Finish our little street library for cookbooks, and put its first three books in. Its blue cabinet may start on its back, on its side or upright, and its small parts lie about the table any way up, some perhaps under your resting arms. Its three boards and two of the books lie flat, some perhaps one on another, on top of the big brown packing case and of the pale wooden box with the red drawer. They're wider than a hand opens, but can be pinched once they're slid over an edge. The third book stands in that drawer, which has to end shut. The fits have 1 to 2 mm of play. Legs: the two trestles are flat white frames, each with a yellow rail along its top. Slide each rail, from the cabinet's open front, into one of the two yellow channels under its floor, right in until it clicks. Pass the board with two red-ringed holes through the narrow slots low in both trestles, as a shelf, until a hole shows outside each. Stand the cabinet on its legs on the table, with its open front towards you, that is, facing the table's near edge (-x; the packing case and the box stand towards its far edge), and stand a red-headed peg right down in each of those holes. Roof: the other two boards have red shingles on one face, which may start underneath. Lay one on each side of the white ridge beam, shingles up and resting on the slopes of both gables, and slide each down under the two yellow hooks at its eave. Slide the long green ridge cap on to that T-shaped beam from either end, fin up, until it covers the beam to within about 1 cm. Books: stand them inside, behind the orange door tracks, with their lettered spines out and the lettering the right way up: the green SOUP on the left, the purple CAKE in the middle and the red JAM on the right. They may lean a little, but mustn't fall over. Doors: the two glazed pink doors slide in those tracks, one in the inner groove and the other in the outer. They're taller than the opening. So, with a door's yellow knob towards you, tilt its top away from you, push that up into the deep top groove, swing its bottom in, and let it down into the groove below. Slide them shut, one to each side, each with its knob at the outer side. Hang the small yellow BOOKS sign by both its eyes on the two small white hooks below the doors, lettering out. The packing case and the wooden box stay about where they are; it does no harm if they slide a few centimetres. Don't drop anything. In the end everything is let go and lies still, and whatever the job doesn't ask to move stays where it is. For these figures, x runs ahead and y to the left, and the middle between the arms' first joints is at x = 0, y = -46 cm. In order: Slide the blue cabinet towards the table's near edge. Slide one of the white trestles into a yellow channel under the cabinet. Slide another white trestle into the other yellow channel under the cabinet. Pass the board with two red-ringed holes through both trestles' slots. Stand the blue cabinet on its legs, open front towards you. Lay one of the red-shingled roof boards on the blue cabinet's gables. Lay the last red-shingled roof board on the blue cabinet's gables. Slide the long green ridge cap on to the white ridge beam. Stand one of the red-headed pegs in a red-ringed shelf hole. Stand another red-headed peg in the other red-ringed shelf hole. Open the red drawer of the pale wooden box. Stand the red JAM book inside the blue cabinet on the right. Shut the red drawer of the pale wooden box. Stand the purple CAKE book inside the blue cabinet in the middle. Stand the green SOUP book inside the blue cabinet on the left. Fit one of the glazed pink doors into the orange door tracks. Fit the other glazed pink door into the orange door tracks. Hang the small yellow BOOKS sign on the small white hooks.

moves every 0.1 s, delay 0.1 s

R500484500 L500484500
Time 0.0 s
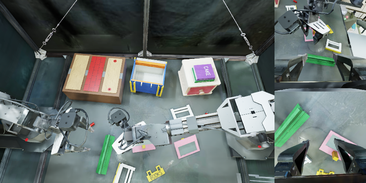C564 R493690281479598506577513562059 L462657276571568482506519598059

R500468500 L500468500
R498446500 L496460512506499502500
R496428499499498503500 L491462525511499505500
R506425502499491500500 L484473543519497510500
R518428504499485497500 L479482555523496513500
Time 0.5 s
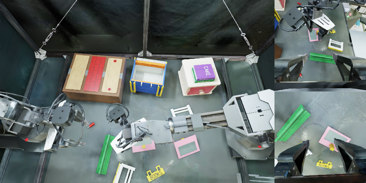C564 R495677281483598506577509563059 L459647282566574490505510599059

R529431509499478494500 L475487562526495515500
R537433511498474491500 L474488565528495515500
R541435512498472490500 L473489565528495515500
R543436512498472489500 L473489565529495515500
R544437511498472489500 L483491543519496509500
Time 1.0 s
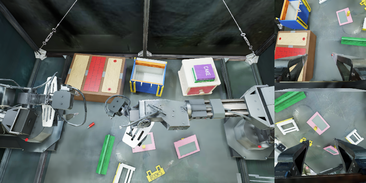C564 R512650286501600500545499589059 L447644312545584530502465594059

R544437510498471490500 L494492520508498503500
R544438510498471490500 L501494505
R545439511498471489500 L502494502
R529458507498482494500 L502495500
R514476504499493498500 L502495500
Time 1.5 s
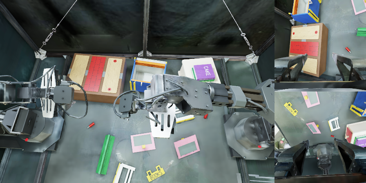C564 R528629290519598501507498600059 L445643316541583537503459591059

R504489501 L503495500
R501492500 L503495500
R500493499 L502495500
R500493499 L502495500
R500494499 L503495500
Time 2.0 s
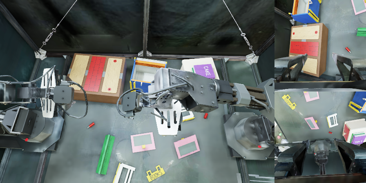C564 R531626291521598501505498600059 L445643316542583537503459591059

R499494499 L503495500
R499494499 L502495500
R500495499 L502495500
R500495499 L502495500
R500495499 L503495500
R500495499 L503495500
R500495499 L502495500
R500495499 L502495500
R500495499 L503495500
R500495499 L503495500
R500495499 L502495500
R500495499 L502495500
R500496500 L503495500
R500498500 L503495500
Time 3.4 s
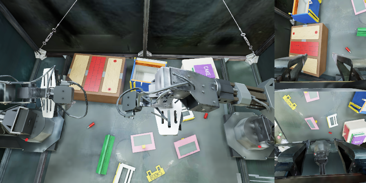C564 R530625291520598501504498600059 L445643316542583537503459591059

L502495500
L502495500
L503495500
L503495500
L502495500
L503495500
L503495500
L502495500
R493497500500500509500 L502495500
R486494500500500517500 L503495500
R478493500500500526500 L502495500
R474493500500500530500 L502495500
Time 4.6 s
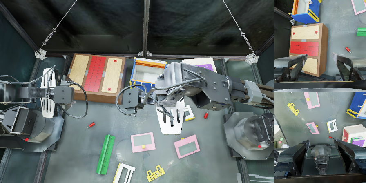C564 R527623290505600501504499600059 L445643316542583537503459591059

R470493500500500533500 L502495500
R470492500500500534500 L503495500
R469493501500500533500 L502495500
R469494500501500533500 L502495500
R480499500501500521500 L503495500
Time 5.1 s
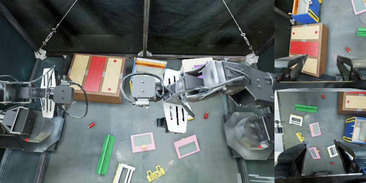C564 R515617291455589502503500600059 L445643316542583537503459591059

R490504500500500509500 L503495500
R496509500 L502495500
R498509499 L502495500
R498509500 L502495500
R498509499 L502496500
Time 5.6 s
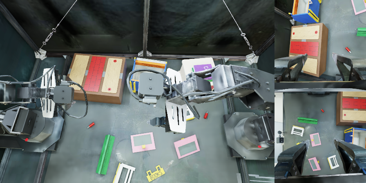C564 R512615291442582502503500600059 L445643316541583537503459591059

R498509500 L502495500
R498509500 L503495500
R498509500 L502495500
R498509499 L502495500
R498508500 L503495500
R498507500 L502496500
R499505500 L502495500
R499503500 L503495500
R499503500 L502496500
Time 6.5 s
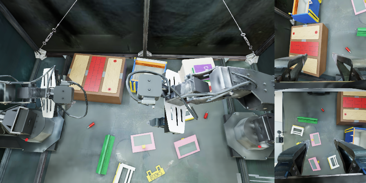C564 R511617291443582502503500600059 L445643316541583537503459591059

R499502500 L502495500
L503495500
R499502500 L502496500
L502495500
R499502500 L503495500
R499502501 L502495500
L502496500
L502496500
L502495500
L503495500
R499491507499505502500 L502496500
R498482514497510504500 L502495500
R497470526494518507494 L502495500
R497461533492523510494 L503495500
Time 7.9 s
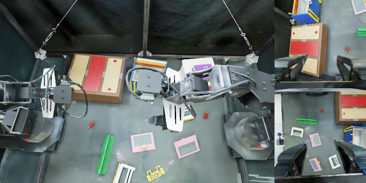C564 R511614294441581505513504599057 L445643316541583537503459591059

R500463542491529510491 L503495500
R503466546490531510494 L502496500
R506478548489533508492 L502496500
R507487550489533506494 L502497500
R508505550489534502491 L501497500
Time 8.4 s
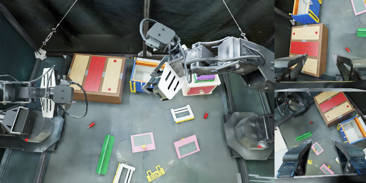C564 R511606312439577520552521583045 L445642316542583537502459591059

R508519549489533499494 L501497500
R509535547490532495492 L501497500
R512548545490531492495 L501497500
R514556541491529490500 L501497500
R516560537492527489500 L501498500
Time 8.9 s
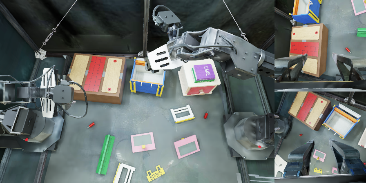C564 R516619332456583533586529542034 L445642316542583537502459591059

R519561532493525488500 L502498500
R521563530494524487500 L501498500
R524563526494522487500 L501498500
R526562524495521486500 L502498500
R530562520495520485500 L501498500
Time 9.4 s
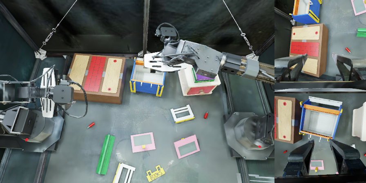C564 R524647344484593534599515504034 L445642317542583537502459591059

R532561518496519485500 L501498500
R523538511498512490500 L502498500
R512515506500506495500 L501498500
R505502503 L501498500
R503499501 L502498500
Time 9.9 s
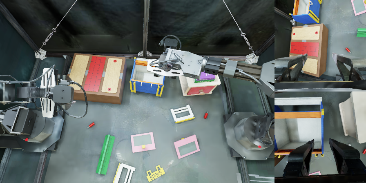C564 R533665349505595530599500484034 L445642317542583537502459591059

R503498501 L501498500
R502498501 L501498500
R502498501
R502498501 L502498500
R502497501
R502497501 L501498500
R502497501 L501498500
R501498500
L501498500
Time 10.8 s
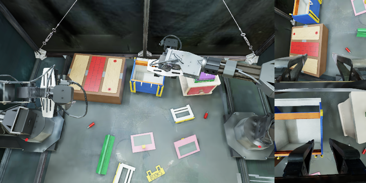C564 R534665349506595530599499483034 L445642317542583537502459591059

L501498500
L501498500
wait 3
R499498500
R499498500
R499498500
R499498500
R499498500
R499498500
R499498500
R500506502
R500516503
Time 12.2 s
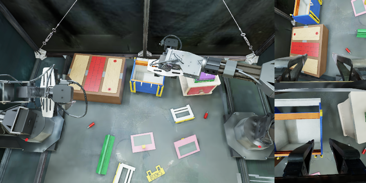C564 R534666349505595531599500483034 L446642317542583537502459591059

R501522505
R502523507
R503523507
R504518506
R504516505
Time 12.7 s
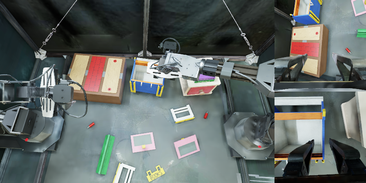C564 R533671350504595531599501484034 L446642317542583537502458591059

R504515505
R504516505
R505516506
R504516506
R505516505
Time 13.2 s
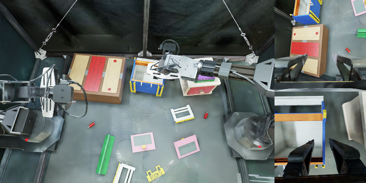C564 R533674351504595531599501484034 L446642317542583537502458591059

R504513504
R505510503
R504508503
R504509503
R504508503
R504507503
R504507503
R504507503
R504507503
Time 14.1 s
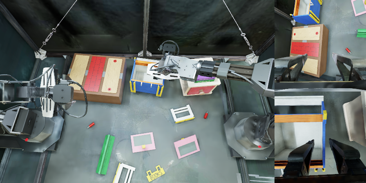C564 R534676352504595531599501484034 L446642317542583537502458591059

R503507502
R503506501
R503506501
R503505501
R502505501
R502505501
R502505501
R501504501
R502504501
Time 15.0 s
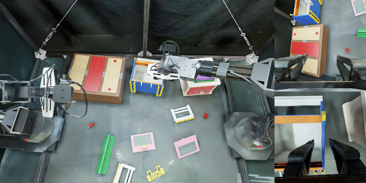C564 R534677352505595531599500484034 L446642317542583537502458591059

R501502501
R501502501
R501502501
R500502500
R500502500
R500501500500500500467
R500501501500500500467
R501502500500500500481
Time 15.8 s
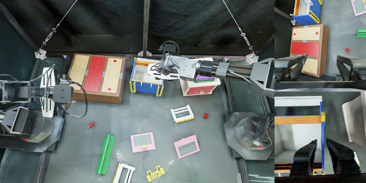C564 R534677352505595531599500484012 L446642317542583537502458591059

hold
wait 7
R500488500
R500475499
R499463491500499500497
R495453485501497502497
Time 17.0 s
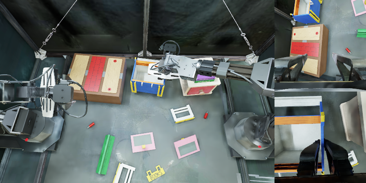C564 R536675352508595530598497483005 L446642317542583537502458591059

R491454474502494503497
R490461465501492504497
R491471469501493503497
R494486469501494503497
R498497470501495502497
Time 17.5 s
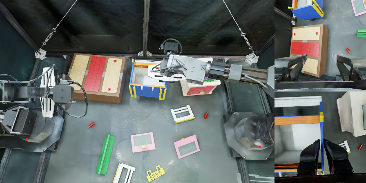C564 R534663341506595530599498489005 L446642317542583537502458591059

R499503471501495502497
R498500480501496502497
R499502486501497502497
R500504490501498502497
R500505489501497502497
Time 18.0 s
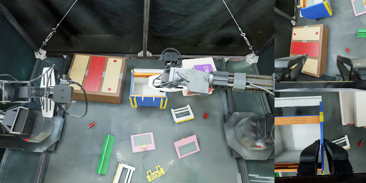C564 R535667332504595531600498494005 L446642317542583537502458591059

R498503489501497502497
R498502490500498502497
R498501492
R498501493500498502497
R498501492501498502497
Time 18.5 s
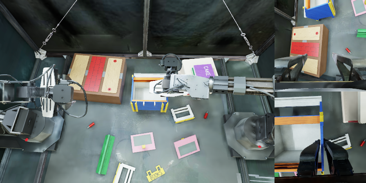C564 R535670329504595530600498496005 L446642317542583537502458591059

R498501491501498502497
R498498493
R498495495
R497494497
R497494497
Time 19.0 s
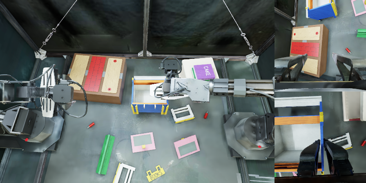C564 R536672328503595531600498497005 L446642317542583537502458591059

R497494498
R497494498
R497494497
R497494498
R497494498
R497496498
R498497499
R499498500
R499498500
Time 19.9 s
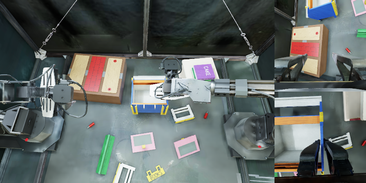C564 R535671327502595531600499497005 L446642317542583537502458591059

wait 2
R499502500
R499505500500500501497
R499506500
R500508500
R501509500499500501497
R501510499
R501510500
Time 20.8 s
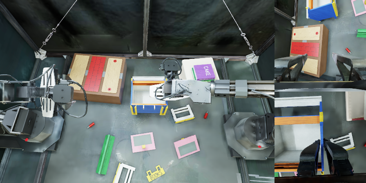C564 R534672327499595531600502498005 L446642317542583537502458591059

R501510500
R502510501
R502511501499501500497
R502513501
R502512501
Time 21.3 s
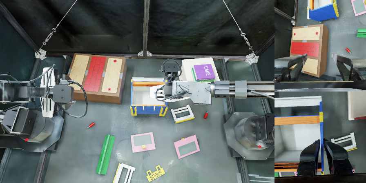C564 R534674327497595531600503498005 L446642317542583537502458591059

R502510502
R502508502
R503507502
R503507502
R503507502
R502507502
R502507502
R503506502
R503506502
R503506502
R503506502
R503506502
R502505502
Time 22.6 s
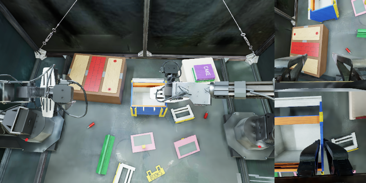C564 R534676326498595530600503498005 L446642317542583537502458591059

R500503501
R501502501
R501502501
R501502501
R501502501
R501502501
R501502501
R501502501
R501502501
R501501501
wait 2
R501501501500500500521
R500500501500500500521
R501500501500500500515
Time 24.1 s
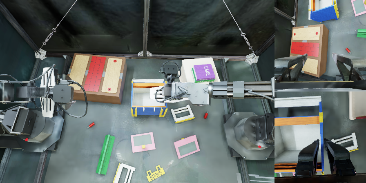C564 R534677327498595530600503497022 L446642317542583537502458591059

hold
hold
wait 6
R500486495
R501472491
R500459487
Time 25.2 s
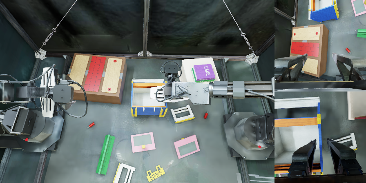C564 R536676327499595530600502496024 L446642317542583537502458591059

R498453486
R505450488500496502500
R512446491500494501500
R530458493500490501505
R545473493501486500505
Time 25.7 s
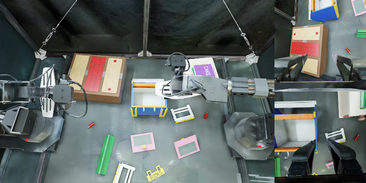C564 R541656323498595530600501503026 L446642317542583537502458591059

R548511495501487499500
R544541496500489499500
R537558497500491499500
R534561496500492500500
R529555494499493500500
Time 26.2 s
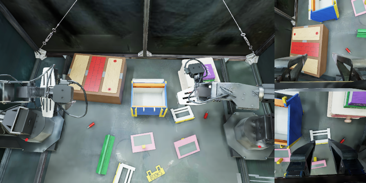C564 R560670319493595530598500520028 L446642317542583537502458591059

R525547493499494501500
R518533495499496500500
R512523496
R508515498
R505511499499501498500
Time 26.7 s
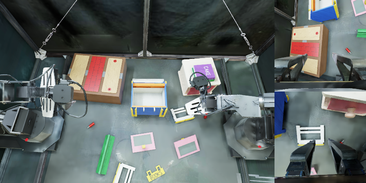C564 R567683317490595528596502527028 L446642317542583537502458591059

R503507500
R503505500
R501503500
R501503499
R502504499
R502504499
R501503499
R501503499
R502504499
R502504500
R501503499
R502504499
R501504499
R501503499
R502504499
R502504499
R501503499
R501503499
R501503499
R501503500
R501503500
